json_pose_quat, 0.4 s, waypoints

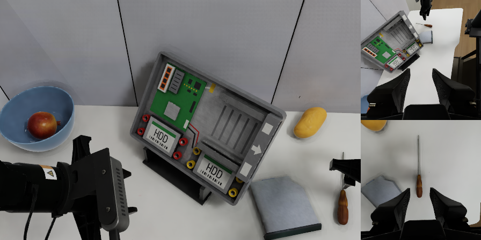R 377 -349 93, 12 -3 -99, -27 -96 -1, 46. L 242 127 300, 34 -55 -76, -94 -28 -22, 51. Camera 28 19 774, 61 5 -79, 6 -100 -2
{"right": {"position": [0.377, -0.349, 0.093], "rotation": [0.005, 0.989, -0.135, 0.061], "gripper": 0.046}, "left": {"position": [0.242, 0.127, 0.300], "rotation": [0.115, 0.730, -0.589, 0.327], "gripper": 0.051}}

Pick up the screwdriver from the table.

{"right": {"position": [0.379, -0.348, 0.016], "rotation": [0.004, 0.989, -0.132, 0.062], "gripper": 0.045}, "left": {"gripper": 0.052}}
